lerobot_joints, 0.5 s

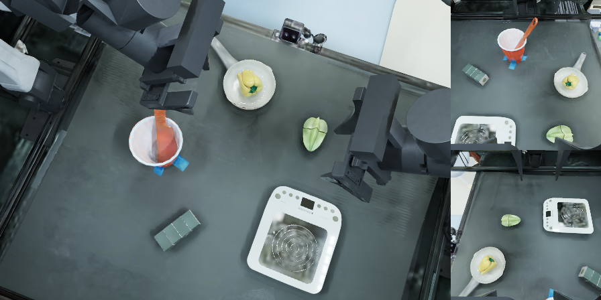R joints 5 81 87 -53 3 6, -36 -111 263, -3 69 -72, 100 1 -3, 73. L joints 0 73 74 -44 -1 0, -8 124 239, -1 -73 -68, -100 3 -1, 74. Camera 153 -2 766, -22 -7 -97, -31 95 0
{"right_j1.pos": 5.2, "right_j2.pos": 81.0, "right_j3.pos": 87.4, "right_j4.pos": -53.1, "right_j5.pos": 3.2, "right_j6.pos": 5.8, "right_grip.pos": 99, "left_j1.pos": -0.3, "left_j2.pos": 73.3, "left_j3.pos": 74.0, "left_j4.pos": -44.0, "left_j5.pos": -0.6, "left_j6.pos": 0.3, "left_grip.pos": 100}

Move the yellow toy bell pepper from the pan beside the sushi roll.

{"right_j1.pos": 13.1, "right_j2.pos": 101.3, "right_j3.pos": 105.1, "right_j4.pos": -67.1, "right_j5.pos": 9.5, "right_j6.pos": 30.9, "right_grip.pos": 99, "left_j1.pos": -0.3, "left_j2.pos": 73.3, "left_j3.pos": 74.0, "left_j4.pos": -43.9, "left_j5.pos": -0.6, "left_j6.pos": 0.3, "left_grip.pos": 100}
